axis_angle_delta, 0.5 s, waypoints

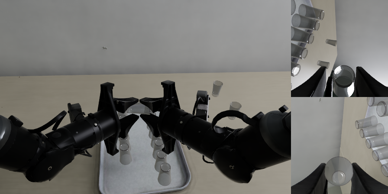R 352 -19 150, 73 65 -23, -28 -2 -96, 32. L 355 16 145, 75 -62 -23, 29 -1 96, 37. Camera 6 -21 462, 78 1 -63, 0 -100 -2

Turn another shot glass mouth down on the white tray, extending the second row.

right position: -0.1 -0.2 -0.2; rotation: 0.04 0.89 -0.46 0.4; gripper: 2.9
left position: 0.1 -0.1 0.2; rotation: -0.43 -0.61 0.66 0.4; gripper: 3.6
